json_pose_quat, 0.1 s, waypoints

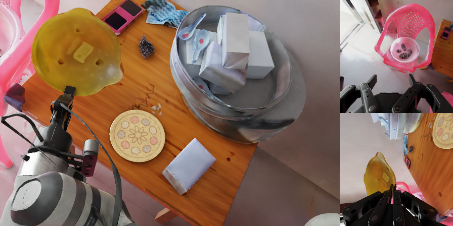R 365 63 182, 99 -7 -14, -13 3 -99, 5. L 343 536 376, 44 0 -90, 0 -100 0, 88. Camera 7 -7 851, 45 -22 -86, 5 -96 27
{"right": {"position": [0.365, 0.063, 0.182], "rotation": [0.452, -0.509, 0.556, -0.477], "gripper": 0.005}, "left": {"position": [0.343, 0.536, 0.376], "rotation": [0.002, -0.974, 0.001, -0.225], "gripper": 0.088}}

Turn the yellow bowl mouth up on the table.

{"right": {"position": [0.379, 0.065, 0.159], "rotation": [0.379, -0.529, 0.626, -0.430], "gripper": 0.000}}
